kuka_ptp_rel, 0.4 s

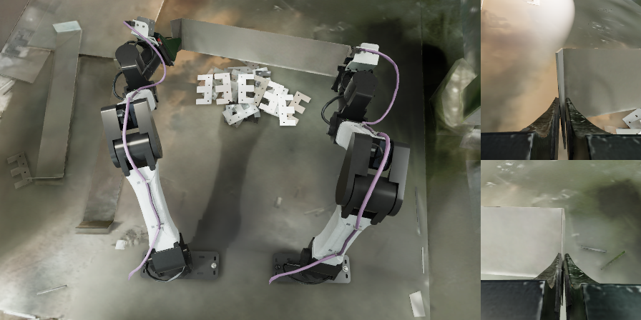R joints -11 114 58 46 -3 -1, 541 -270 124, 98 -14 -16, -14 -99 0, 2. L joints 16 144 94 51 42 -15, 640 222 97, 89 -45 1, -44 -87 25, 6. Camera 3 21 890, 31 0 -95, 2 -100 1

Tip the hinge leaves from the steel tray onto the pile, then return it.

R: PTP_REL {A1 -0.02, A2 -8.31, A3 -0.43, A4 -15.01, A5 -1.33, A6 -1.11}
R: GRIP(0.0)
L: PTP_REL {A1 2.10, A2 -11.20, A3 -10.08, A4 -10.65, A5 0.30, A6 4.09}
L: GRIP(0.0)
